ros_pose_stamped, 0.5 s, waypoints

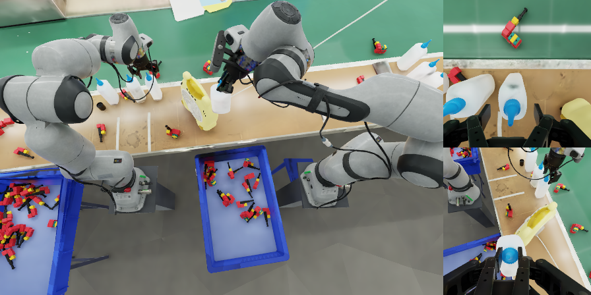R 243 15 487, 9 42 -90, 98 -19 2, 28. L 510 382 185, 0 0 -100, 11 -99 0, 72. Camera -221 25 1179, 32 -1 -95, -3 -100 0
right_pose: {position: {x: 0.2428, y: 0.0146, z: 0.4873}, orientation: {x: -0.751, y: -0.624, z: -0.173, w: 0.133}}
right_gripper: {position: 0.0283}
left_pose: {position: {x: 0.5099, y: 0.3822, z: 0.1846}, orientation: {x: 0.999, y: 0.054, z: 0.002, w: 0.002}}
left_gripper: {position: 0.0717}

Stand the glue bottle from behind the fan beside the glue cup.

right_pose: {position: {x: 0.2832, y: 0.0753, z: 0.4882}, orientation: {x: -0.720, y: -0.659, z: -0.158, w: 0.147}}
right_gripper: {position: 0.0000}
left_pose: {position: {x: 0.4863, y: 0.3765, z: 0.2544}, orientation: {x: 0.999, y: 0.015, z: 0.021, w: 0.020}}
left_gripper: {position: 0.0893}
